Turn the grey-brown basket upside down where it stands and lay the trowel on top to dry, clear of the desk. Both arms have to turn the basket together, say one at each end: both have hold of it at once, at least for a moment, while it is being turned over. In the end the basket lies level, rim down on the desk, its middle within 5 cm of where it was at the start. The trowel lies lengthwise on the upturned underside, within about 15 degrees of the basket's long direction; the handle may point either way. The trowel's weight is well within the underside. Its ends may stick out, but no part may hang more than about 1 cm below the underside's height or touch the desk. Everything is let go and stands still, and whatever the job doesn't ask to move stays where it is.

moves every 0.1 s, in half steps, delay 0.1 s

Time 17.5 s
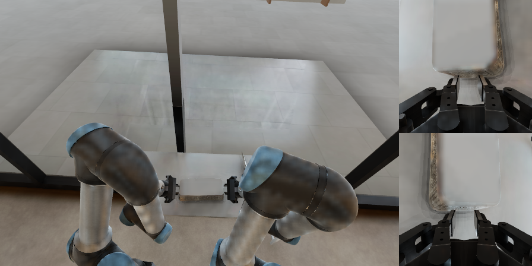C547 R544740371463583542498454589027 L478740370542582538502541409028

R496508496 L504506498
R496508496 L504506498
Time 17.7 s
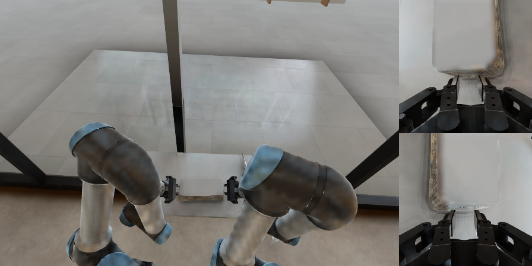C547 R544740371463583542498454589027 L478741370542582538502541409028

R496508496 L504506498
R496508496 L504506498
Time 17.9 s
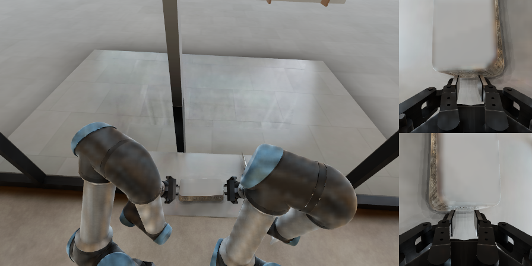C547 R544741371463583542498454589027 L478741370542582538502541409028

R496510496 L504506498
R496510496 L504506500
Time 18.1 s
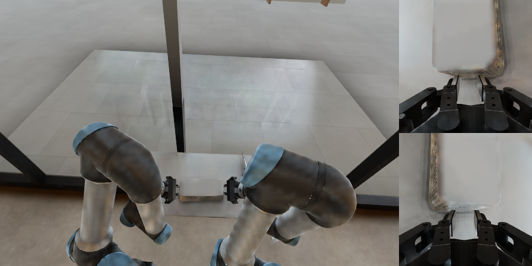C547 R544741371463583542498454589027 L478742370542582538502541409028

R496510496 L504506500
R496508496 L504506500
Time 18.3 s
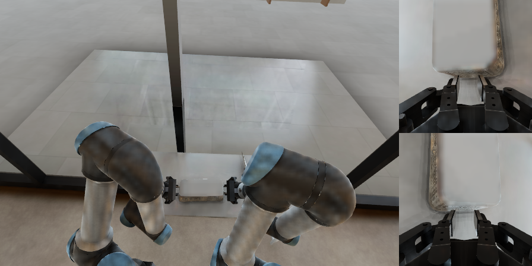C547 R544742371463583542498454589027 L478742370542582538502541409028

R496506496 L504504500
R496504494 L504502500
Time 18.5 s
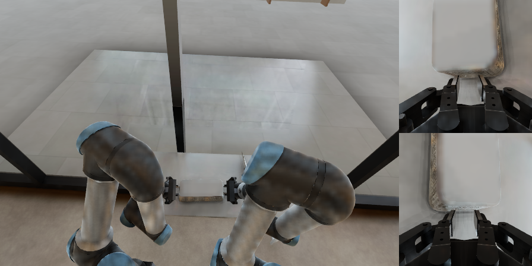C547 R544742371463583542498454589027 L478743369542582538502541409028

R496502494 L504500500
R496502494 L504498500
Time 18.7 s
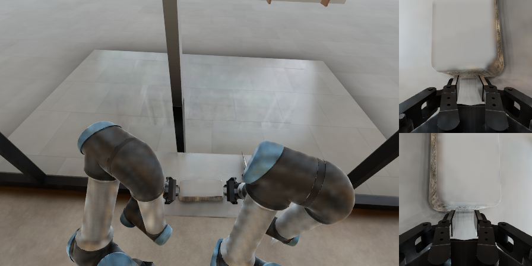C547 R544742371463583542498454589027 L478743369542582538502541409028

R496502496 L504498500
R496502496 L504498500
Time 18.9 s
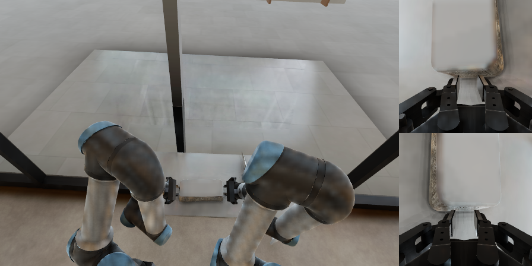C547 R544742371463583542498454589027 L478743370542582538502542409028

R496500496 L504498500
R496500496 L504498500
R496500496 L504498500
R496500496 L504498500
R496500496 L504498500
R496500496 L504498500
R508498495 L492496499
R520496497 L480494499
R526484498498502502500 L476482498
R530472500498506502500 L472468496
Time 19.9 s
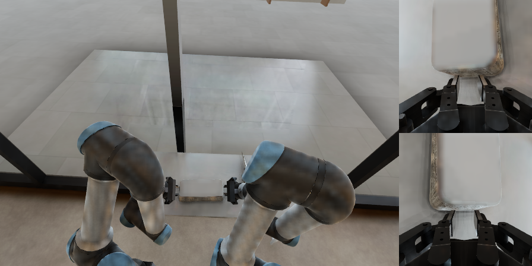C547 R545742371463583542498454589027 L478743370542582538502542409027

R530458504492520501500 L471456492498500502500
R533450506486532501500 L471448490494500504500
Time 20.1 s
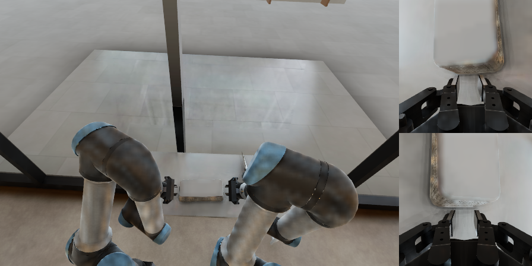C547 R546741371463583542499454589027 L476741369542582538501542409027

R539446509478548502510 L467444486490500507500
R543444511472562502510 L463442483489498509500
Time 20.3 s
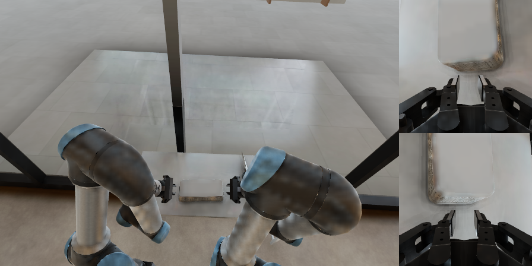C547 R548739371465584542504457590027 L474738369542583537501541409027

R549446514466576501519 L456442479487498511500
R555446518462588501519 L452442477485498513500
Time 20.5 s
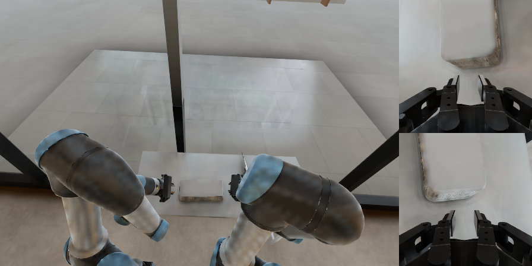C547 R551735372469586541515462591032 L472735368540584535501538408027

R562450521458598501519 L446446474483498513500
R568454523456604501519 L442448470481496513500
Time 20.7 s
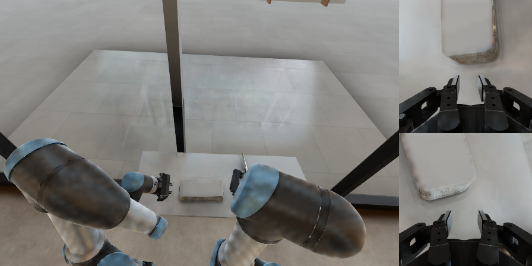C547 R554733373476589539531469590042 L470732367538587533500536407027

R572460525454608501520 L435452467481496515500
R576464526452610502519 L433456465479496516500
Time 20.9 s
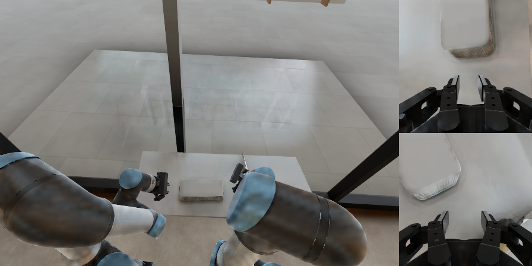C547 R558730374483592534550478584051 L466729365535589530500532405027

R578468526452610502520 L431462463481496515500
R580472528452608500519 L429466463481496515500
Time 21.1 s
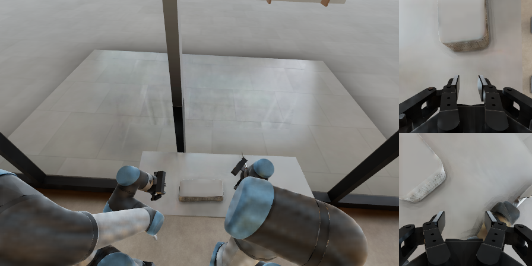C547 R562728376490595528568486572061 L462726363532591526500528404027

R578478526456600499519 L429470463483496513500
R576482526458594499519 L431474463483498513500
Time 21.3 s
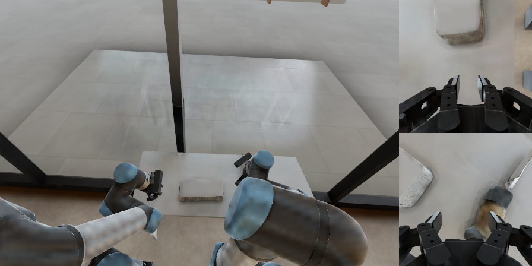C547 R567727377495598520582493556070 L458724361529593523499524403027

R570486525464582501510 L435478467485498511500
R566488523468572500509 L439480468487498509500
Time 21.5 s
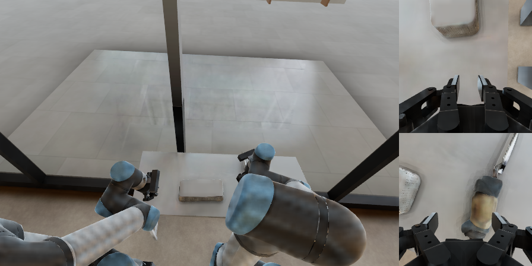C547 R571725379498599512592497539080 L454723359526595519499520402027

R549492516476552500500 L454486477490498507500
R535496509484534501500 L469490484494498504500
